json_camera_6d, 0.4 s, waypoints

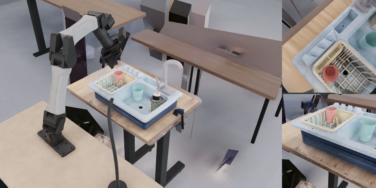R -146 -153 1404, 49 69 53, 2 60 -80, 61. Camera 881, 0 -80 -60
{"arm": {"position": [-0.146, -0.153, 1.404], "rotation": [0.870, -0.408, -0.278, 0.023, 0.596, -0.802], "gripper": 0.061}}

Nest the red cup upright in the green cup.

{"arm": {"position": [-0.119, -0.112, 1.433], "rotation": [0.872, -0.405, -0.275, 0.023, 0.594, -0.804], "gripper": 0.061}}
